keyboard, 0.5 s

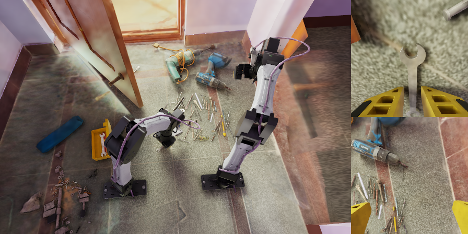R 334 702 589, 2 87 49, 100 1 -7, 94. L -67 951 347, -10 99 -9, 67 0 -74, 19. Camera 964, -1 88 47, 100 1 0

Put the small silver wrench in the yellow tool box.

L> r66 x19
